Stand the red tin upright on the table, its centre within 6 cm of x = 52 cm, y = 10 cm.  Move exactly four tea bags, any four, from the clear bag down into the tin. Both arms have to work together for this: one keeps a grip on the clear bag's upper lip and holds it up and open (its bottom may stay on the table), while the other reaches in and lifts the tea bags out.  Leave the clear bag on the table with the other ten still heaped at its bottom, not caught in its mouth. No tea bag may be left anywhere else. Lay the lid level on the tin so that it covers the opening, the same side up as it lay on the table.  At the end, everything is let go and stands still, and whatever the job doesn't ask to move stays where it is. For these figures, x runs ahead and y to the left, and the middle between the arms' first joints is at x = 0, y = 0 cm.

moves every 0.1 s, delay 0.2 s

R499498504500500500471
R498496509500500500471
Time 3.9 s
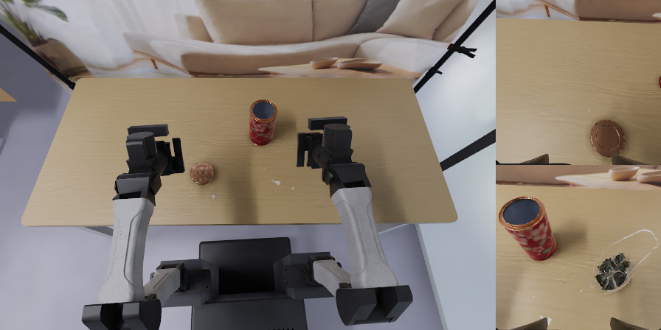C565 R551675340496566575600500506073 L440676335495567574600500506074

R495491522500500500483
R493491534499501501505
R487495549497501501500
R483498558495502501500
R479503563495503501500
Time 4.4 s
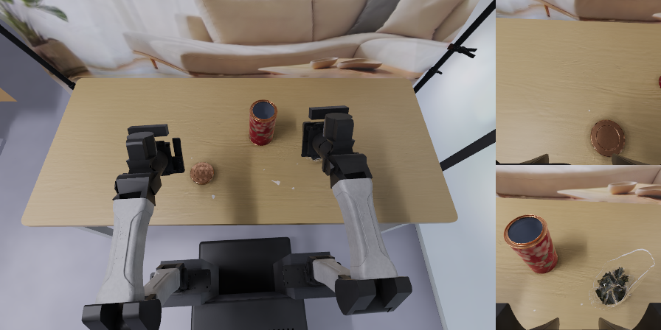C565 R550668348495562578600500506045 L440676335495567574600500506074

R477509563494504501500
R475519558493505501500
R474527556492505501500
R475534548492505500500
R477538541491504500500
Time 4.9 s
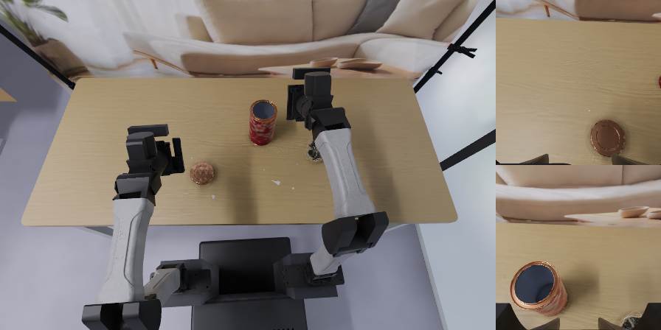C565 R539663376494559580600502506045 L440676335495567574600500506074

R482538529491504499500
R484536522492504499500
R489533512492504499500
R492530506492503499500
R496528501492503499500
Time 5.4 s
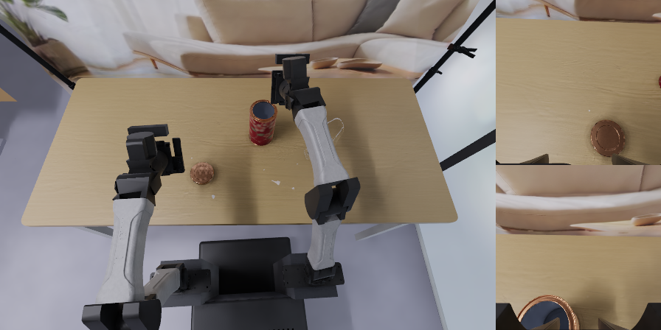C565 R530668393495559580600503504045 L440676335495567574600500506074

R499526498492503499500
R499526497492502499500
R499526497492502499500
R499526497492502498500
R498526497492502498500
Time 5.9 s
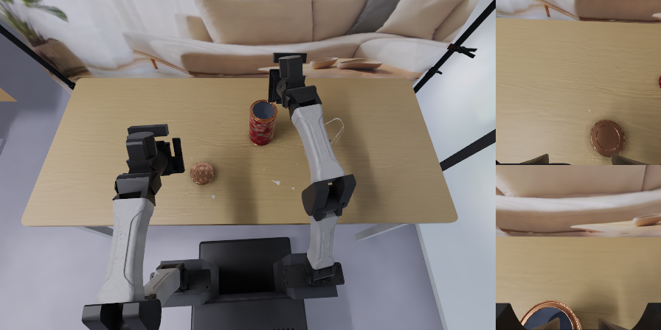C565 R529669395495559580600504503045 L440676335495567574600500506074

R498524497492501498500
R498517497494500499500
R500507497
R501498499
R501494500
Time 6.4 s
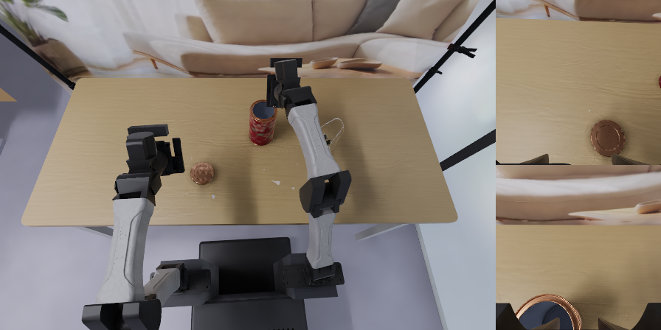C565 R528676394497566575600502502045 L440676335495567574600500506074

R501495500
R501495500
R501495500
R501495500
R501495500
R501495500
R501495500
R500495500
R500500501500500500500
R500505501
R499516502497500499500
R498527502494500499500
R498533503492500498500
R497542503490500498500
R497544503490500498500
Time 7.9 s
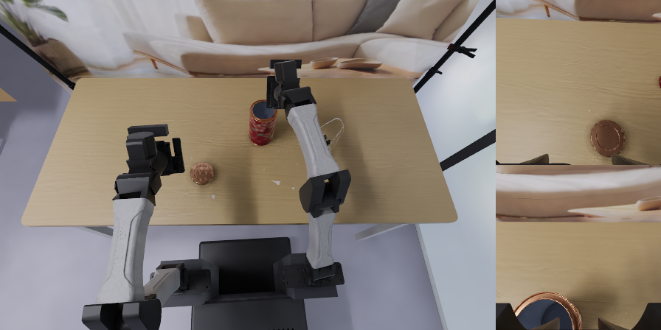C565 R528678394498566575600502502045 L440675335495567574600500506074

R497542501490500498500
R497532500492500498500
R498526499493500499500
R498526499493500499500
R498526499493500499500
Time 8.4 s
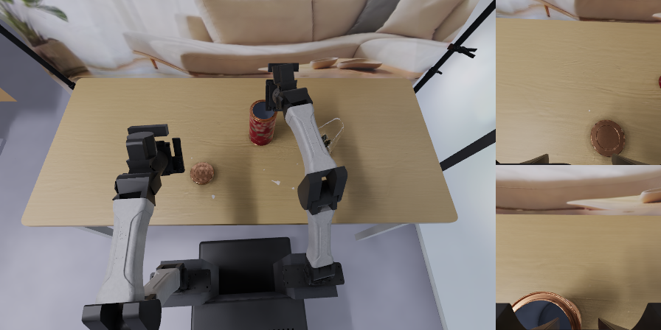C565 R528683395498569572600501502045 L440675335495567574600500506074

R498526499493500499500
R498526499493500499500
R498522498494500499500
R498512498496500499500
R498500499
R498494501
R498494502
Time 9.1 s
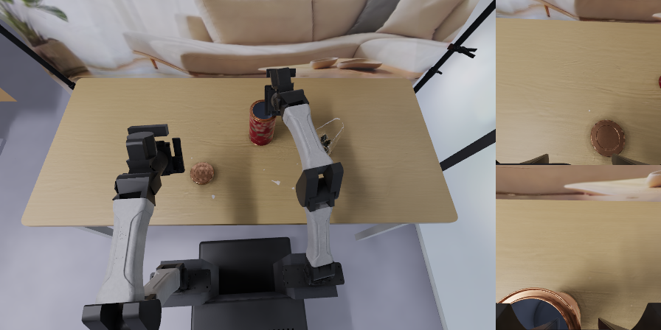C565 R528691394499575567600499501045 L440675335495567574600500506074

R499498501
hold
hold
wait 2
R500499501501500500460
R500499501501500500460
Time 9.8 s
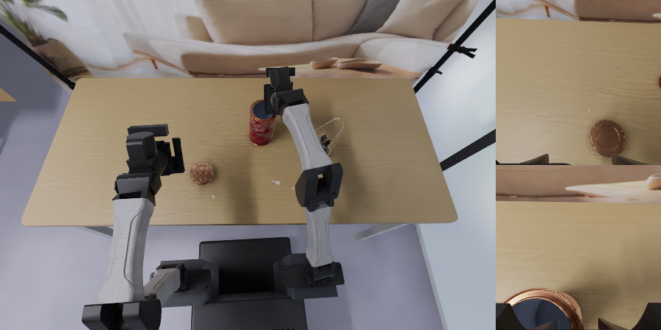C565 R528690394499574567600499502045 L440675335495567574600500506074

R500499501501499500470
R501500500500499500487
R500500500500499500487
R500500500500499500487
hold
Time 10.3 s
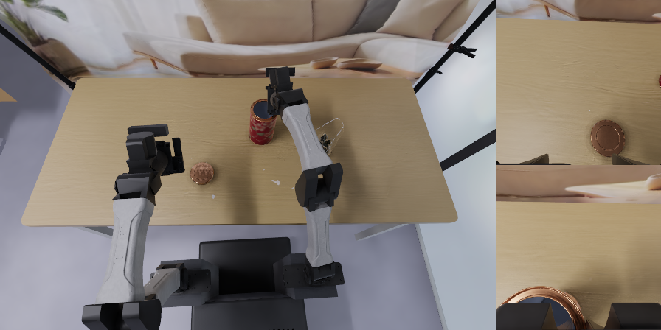C565 R528690395500574568600499501013 L440675335495567574600500506074

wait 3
R500494499501500501490
R500488499503500501490
R498477497505499501490
R495465495507498502490
R482461493508496502490
R470457492509493502490
R450459488508489502490
R435463486507487503490
R431465484507486503490
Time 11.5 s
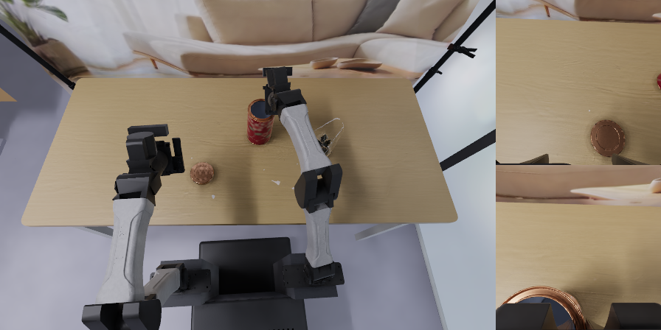C565 R523688393497573568600499505013 L440675335495567574600500506074

R432470484506486503490
R445482485503489502490
R456490487502491501490
R471505493499494500490
R481519497496497498490
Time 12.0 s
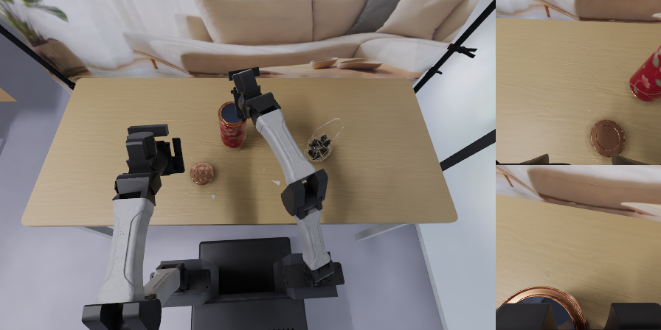C565 R497680386482568571597501523013 L440675335495567574600500506074

R490525501495498498490
R494525503495499498490
R496517502496499499490
R497511502497500499490
R497505501
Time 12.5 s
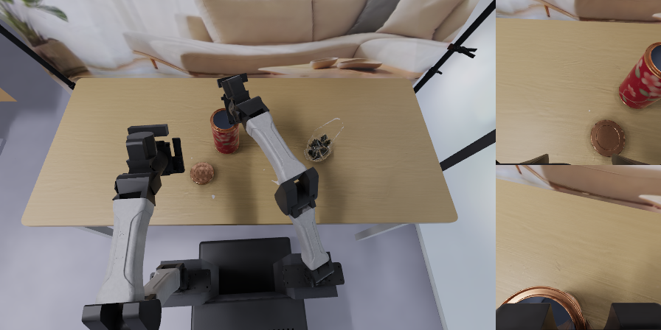C565 R491688385481572567596500527013 L440675335495567574600500506074

R498501500
R498501499
R498501499
R498501499
R497501499
R498501499
R498501499
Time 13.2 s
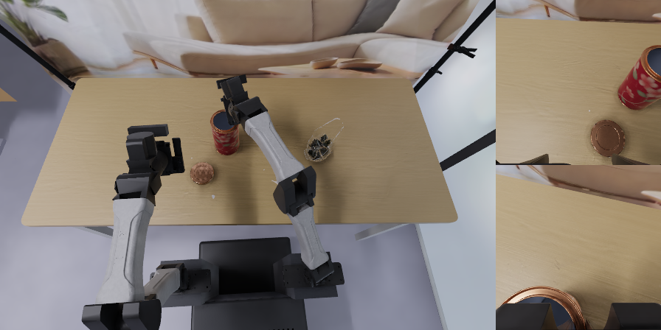C565 R490690385482573566596499527013 L440675335495567574600500506074

R498500499
hold
hold
hold
hold
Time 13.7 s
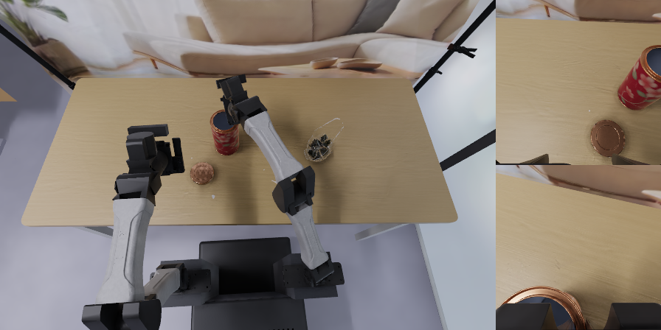C565 R490690385482574565596499528013 L440675335495567574600500506074

hold
R500500500500500500527
R500500500500500500527
R500500500500500500525
hold
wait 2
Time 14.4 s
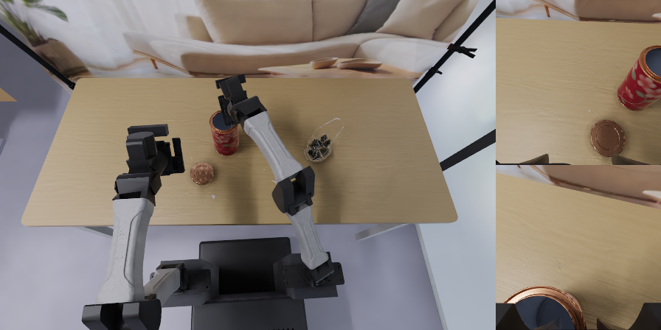C565 R490690385482574565596499528041 L440675335495567574600500506074

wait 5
R501495499501500501500
R501489499502500501500
R502472497505500503500
R504456495508500504500
R509442493510500505500
R515430491512499506500
R530431493512498504500
R543441495509496502500
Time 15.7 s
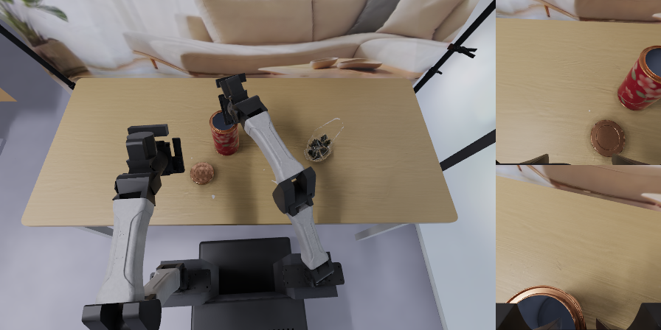C565 R490686384481572567596500528040 L440675335495567574600500506074

R566461500505494498500
R580479503502492495500
R587488497499490493500
R584487492500487493500
R579481483502485494500
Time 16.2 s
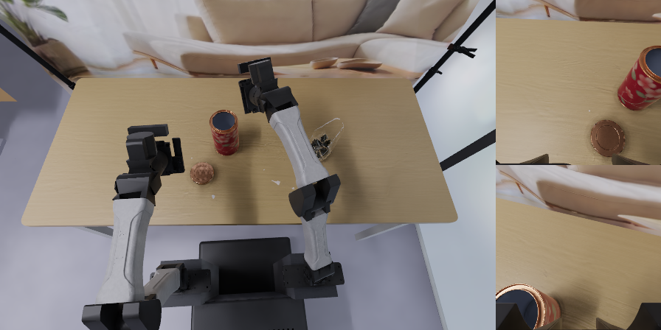C565 R510672386477567571595500530040 L440675335495567575600500506074

R575476477504483495500
R573474471506483496500
R573473470507483496500
R570475465508483496500
R567476462510483496500
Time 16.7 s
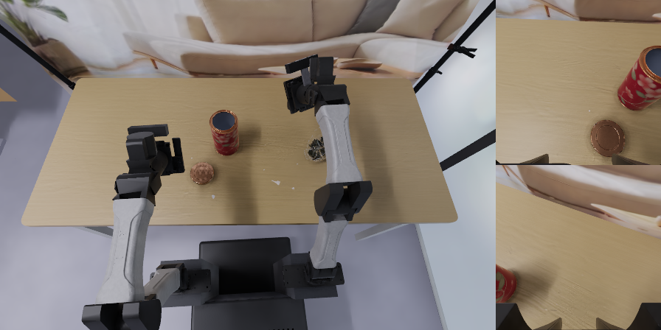C565 R544670384473569567592497540040 L440675335495567575600500506074

R560478458510483496500
R553477457512484496500
R542478461512485497500
R533482464512487497500
R522494474508488499500
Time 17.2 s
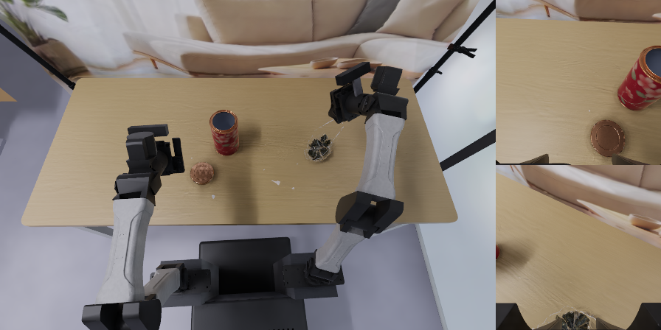C565 R575665373467564569587491549040 L440675335495567575600500506074

R516505482505490500500
R509517491500492502500
R506527497497494503500
R504528500495496503500
R504528500495498503500
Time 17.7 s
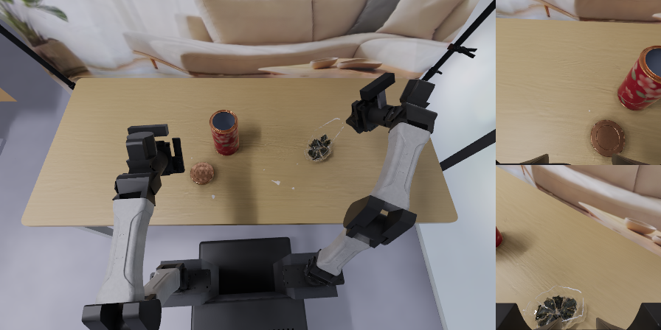C565 R585665367460559570582489556040 L440675335495567575600500506074

R504520498496499502500
R503511496
R503506496
R503505496
R503505496
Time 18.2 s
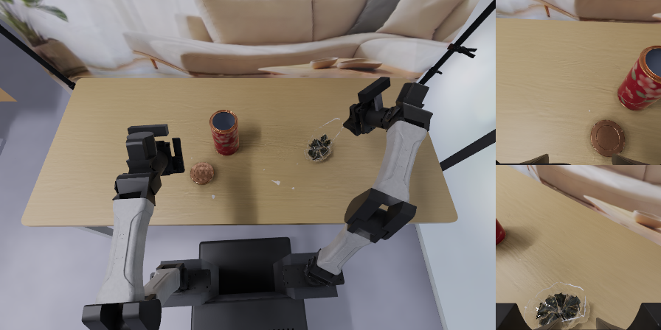C565 R585671368457561567581493558040 L440675335495567575600500506074

R503506496
R503505496
R503503497
hold
hold
hold
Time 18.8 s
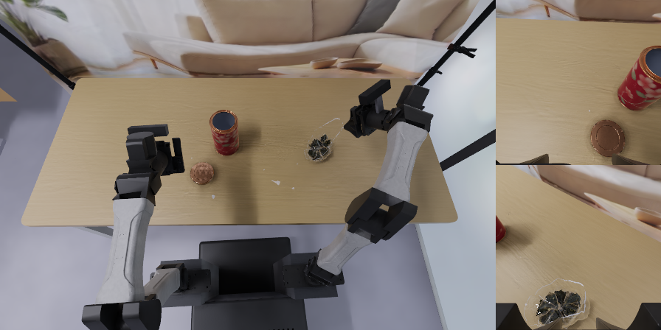C565 R586673367457561566581494558040 L440675335495567575600500506074

hold
R497501505
R495503510
R491511521498500501500
R489519531496500502500
R490527533495500502500
R494530528494502502500
R501521518496503500500
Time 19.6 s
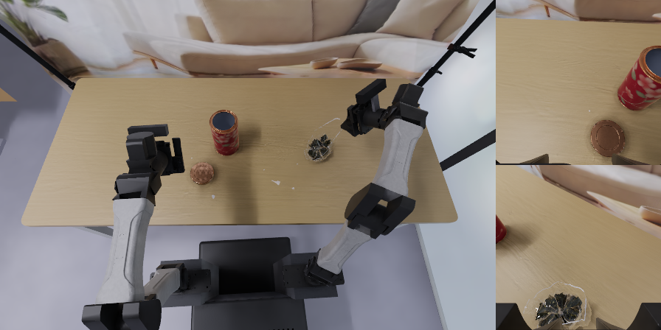C565 R584677371454562563580498560040 L440675335495567575600500506074

R505512514498504499500
R505502513501503497500
R505497513502503497500
R505496512502503497500
R505496512502503497500
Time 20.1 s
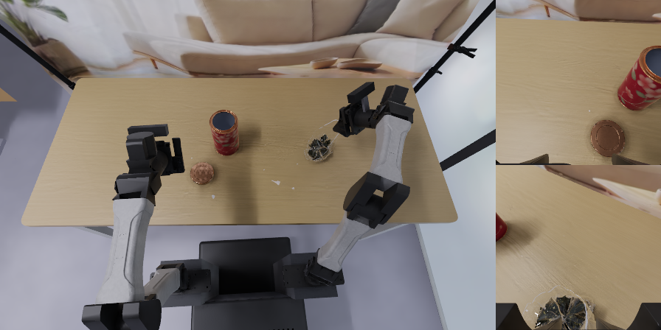C565 R582686373451565558579506561040 L440675335495567575600500506074

R504497512502503497500
R504498511502503497500
R503498510502502497500
R501498507
R500499505
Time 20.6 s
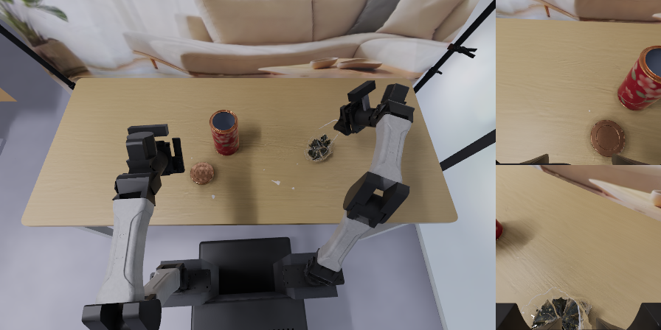C565 R583686375453565560581504559040 L440675335495567575600500506074

hold
hold
hold
hold
R500500499500500500465
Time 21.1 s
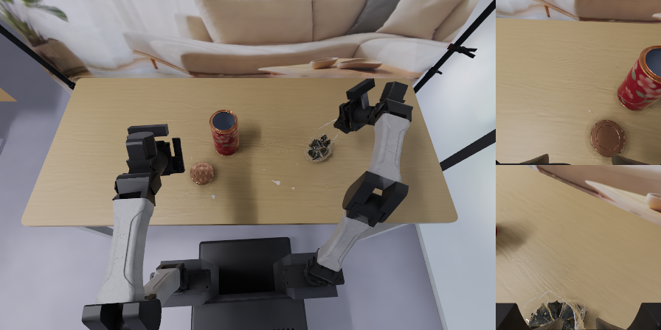C565 R583685377455565561581502558040 L440675335495567575600500506074

R500500499500500500466
R500500499500500500480
hold
hold
hold
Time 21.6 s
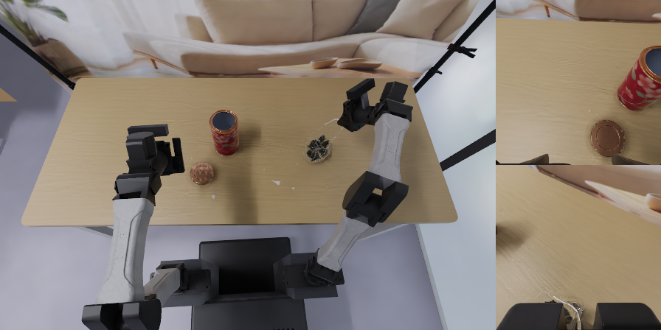C565 R583685377455565561581502558004 L440675335495567575600500506074

hold
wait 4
R495500496 L500500500500500500462
R491499494500499500500 L500500500500500500462
R483496489 L500500500500500500476
R476488485501498500500
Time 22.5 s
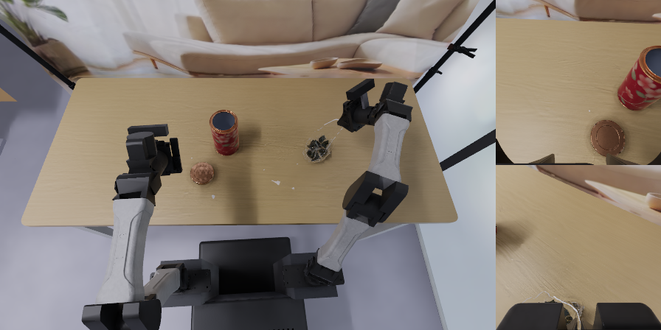C565 R583687377455565560581502558004 L440675335495567575600500506050

R472481482502498499500 L505499503500502500509
R473478482503498499500 L511498507501504500500
R475481482504498498500 L526495516502508500500
R477485482504499498500 L541491525503513500500
R478488482503499499500 L559489533504517499500
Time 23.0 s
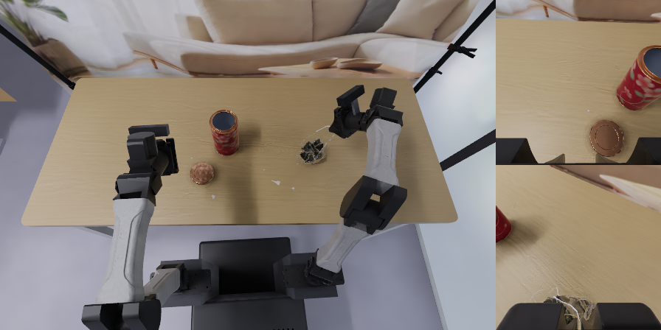C565 R575688371452566557579505561004 L442675336497566575600500505036

R478488482503499499500 L569489537504520499500
R479489482504499499500 L578490533505521499500
R479490480504499499500 L583491530505521498500
R481490481504499499500 L586493522505521498500
R483490484504499498500 L587494518505521498500
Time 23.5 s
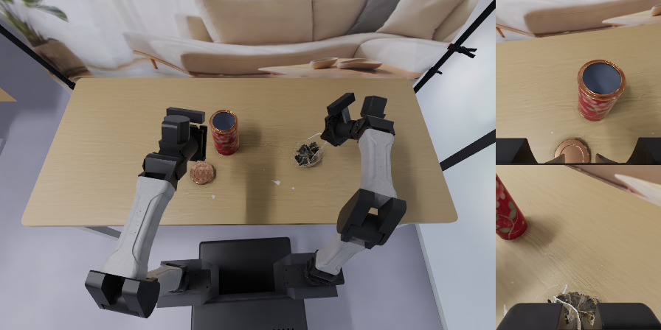C565 R566688363450567556577505563004 L467671347517564575598500479036

R494489495504500498500 L588497510505520497500
R505489504503501499500 L589499505504520497500
R514490511503501499500 L590500498504520497500
R519490516503501499500 L591501494504520497500
R519494514 L587504487503519497500
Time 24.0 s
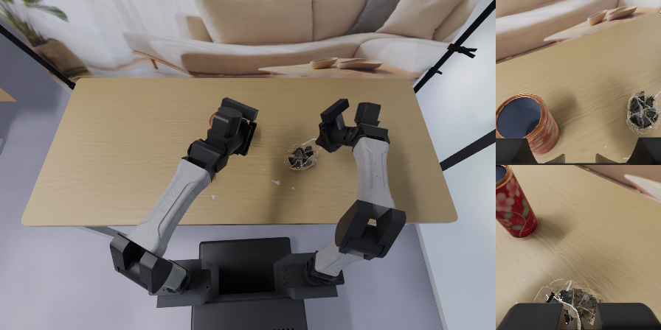C565 R562687358450566556576504564004 L503669351539559570588499452036

R517498508 L583506483502518497500
R510499502 L569517486500515499500
R505498499 L559527489498512501500
R502497498 L542544497495508504500
R501497498 L530557502493505507500
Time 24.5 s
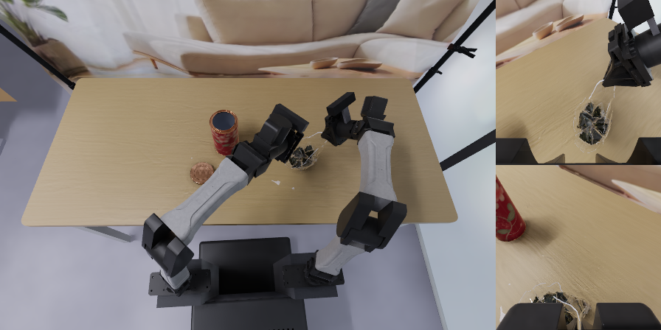C565 R567686364452565558578501563004 L535671345556556561574499432036

R501497498 L519559504492503508500
R501497498 L513554504493503507500
R501497498 L510539502495502505500
R501499498 L509527501497502503500
L508517501498502501500
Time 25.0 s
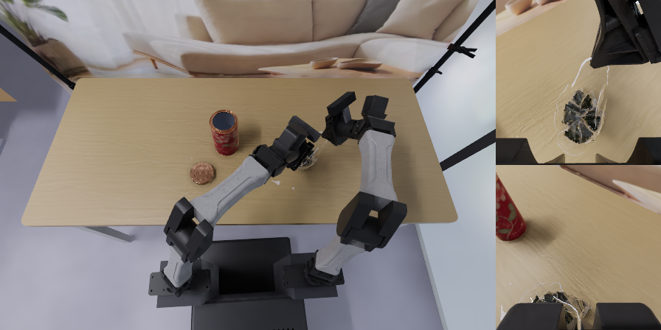C565 R567685364451565558577501563004 L543690345553566553571499429036

L508514500498502501500
L508512500
L508512500
L508511500
L507511499
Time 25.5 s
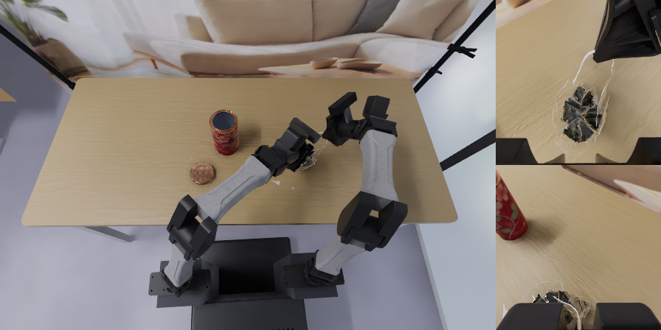C565 R567685363450565557577502564004 L543692345552567552571499429036

L506510499
L504507498
L503502499
L502498500
L501497501
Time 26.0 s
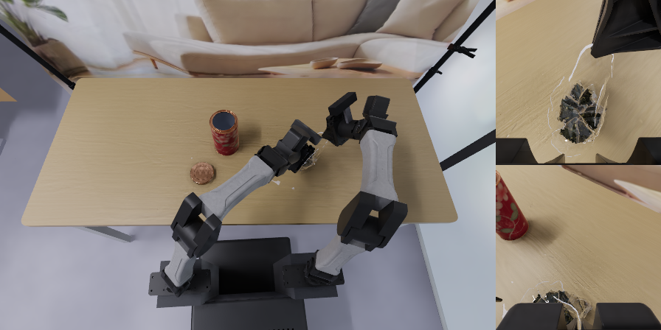C565 R567685363450565557577502564004 L545696345552569550570499429036

L501497501
L500498501
hold
hold
hold
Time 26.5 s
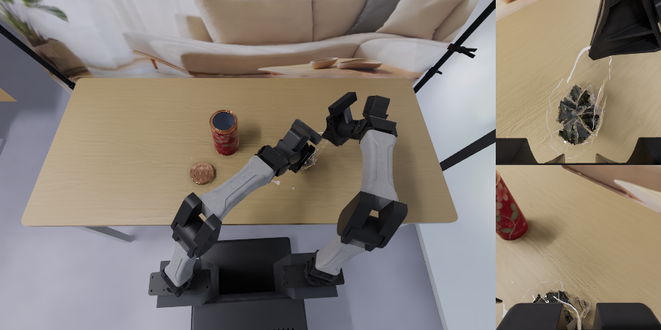C565 R567685363450565557577502564004 L545695345553569550570498428036

L501501504501498499493
L503501508501496498493
L507503518501490496500
L510506527500484494500
L511508533500479491500
L508509536500475490500
L504511532499477491500
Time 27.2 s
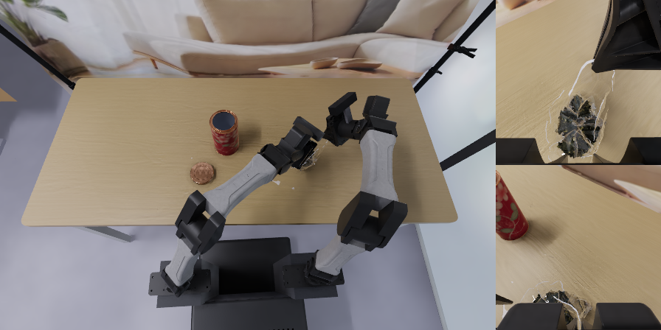C565 R567685363450565557577502564004 L549696349554565553573496431029

L503511529499479492500
L500511521499484495500
L496511515499488498500
L494507511499491499500
L494504510500492499500
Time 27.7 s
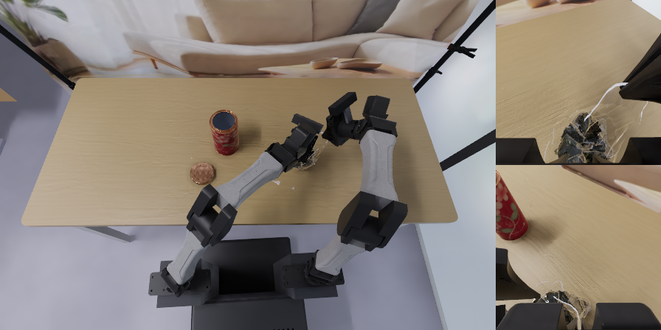C565 R567685363450565557577502564004 L553701357549562561583490445029

L494502509500493499500
L493502509500493499500
L493502508500493500500
L493503508500493500500
L494503507500494500500
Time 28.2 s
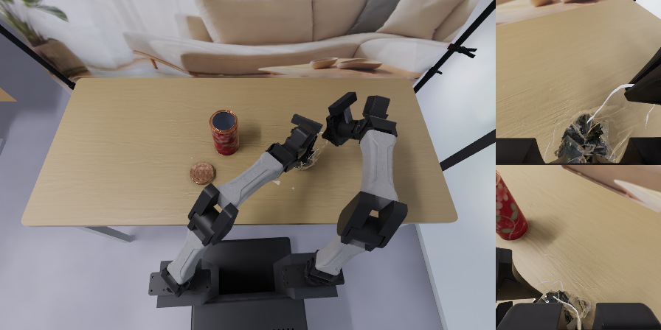C565 R567685363450565557577502564004 L553701358548562562584489447029

L495503505500496500500
L496502504
L497501502
hold
hold
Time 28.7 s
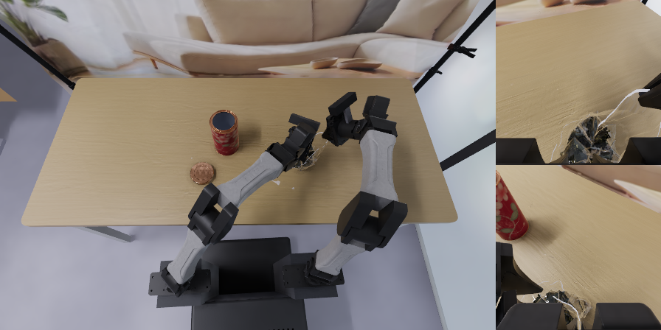C565 R567685363450565557577502564004 L552702360544561565587489452029

L500502498
L500502498
L500502498
L500502498
L500502498
L500502498
L500502498
L500507498498501502500
L500512498498501502500
L500521498497501504500
L500528498496501505500
L499533498495501505500
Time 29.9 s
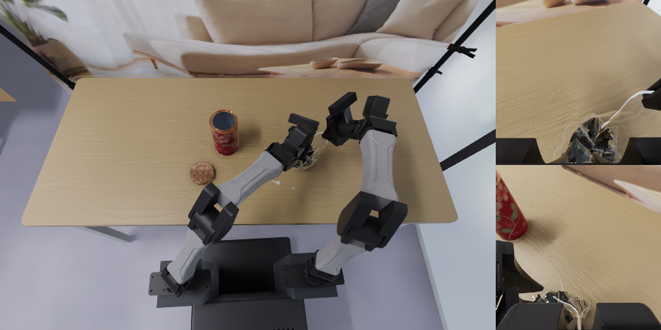C565 R567685363450565557577502564004 L552702360544561566587489452029

L499533497495501505500
L499525497496501504500
L499518497497501503500
L499511498498501502500
L500507498
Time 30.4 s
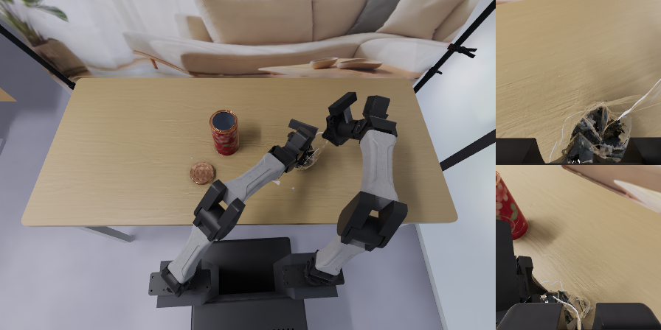C565 R567685363450565557577502564004 L551713360541567562588491453029

L500506498
L500506498
L500506498
L500506498
L500505498
L500504498
L500503498
L499502499
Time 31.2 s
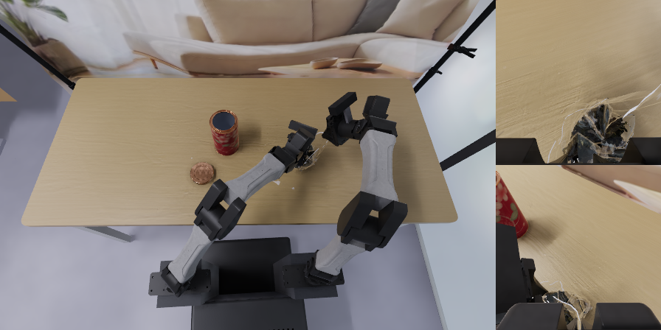C565 R567685363450565557577502564004 L551715360540568562588491453029

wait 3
L499501499499500501495
L499501499500500501495
L499500499500500501490
L499500499500500501490
L499500499500500501490
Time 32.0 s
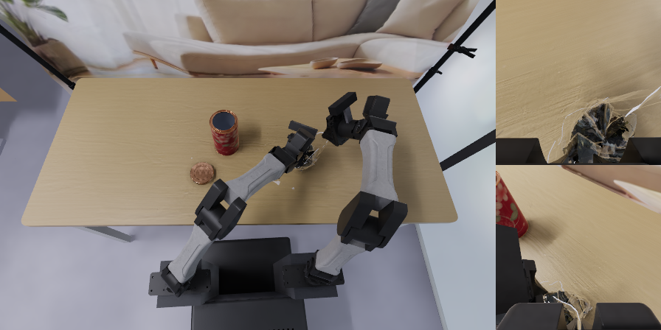C565 R567685363450565557577502564004 L551715360540568562588491453026

L500500499500500500490
L500500499499500500495
L500500499499501500495
L500500499500500500495
L499500499500500501505
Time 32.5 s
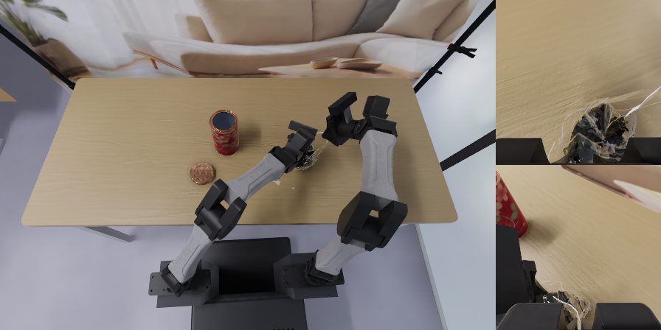C565 R567685363450565557577502564004 L551715360540568562588491453024

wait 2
L500494500500500499500
L500487500501500499500
L501473500503500497500
L501459501505500495500
L500445501507502493500
L498430500508503492500
L493417497508510495500
L488409496507517498500
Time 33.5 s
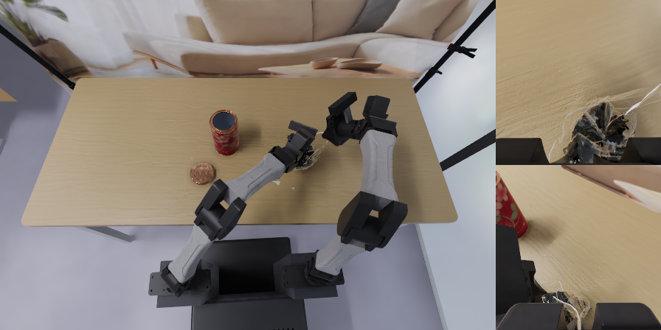C565 R567685363450565557577502564003 L550714359540569561588492452025

L480407495506522500500
L471412491505525502500
L460424493503521503500
L454435495502515504500
L445445507501504502500
